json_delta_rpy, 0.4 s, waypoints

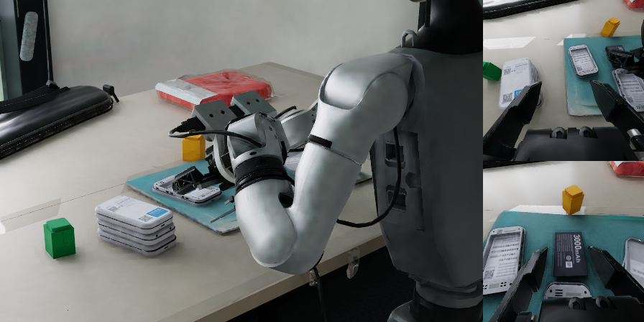R 381 8 27, 81 7 -58, 8 -100 0, 63. L 276 161 74, 83 0 -56, 1 -100 0, 74. Camera -626 849 550, 71 -60 -37, -65 -76 0

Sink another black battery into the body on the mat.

{"right": {"position": {"x": -0.6, "y": -2.4, "z": -4.6}, "rotation": {"roll": -0.3, "pitch": 0.3, "yaw": -0.3}}, "left": {"position": {"x": 0.1, "y": -0.3, "z": -0.6}, "rotation": {"roll": 0.1, "pitch": -0.3, "yaw": -0.1}, "grip": 0.92}}
